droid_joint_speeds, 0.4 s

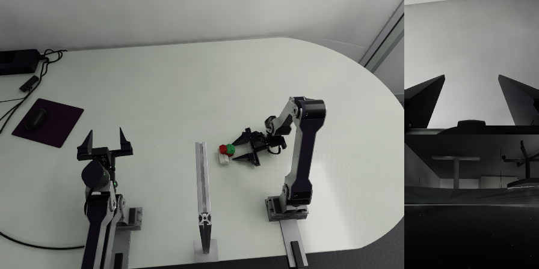R joints -2 124 42 -20 -66 -103, 238 -135 9, -7 92 -40, -100 -7 0, 58. L joints -2 2 1 3 -8 6, 239 309 222, 99 10 4, -11 99 11, 88. Camera -199 5 913, 51 -2 -86, -6 -100 -2

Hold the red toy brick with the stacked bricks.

[0.04, -0.11, -0.06, 0.07, -0.05, 0.11, 0.36, 0.00, 0.00, 0.00, 0.00, 0.00, 0.00, 0.00]
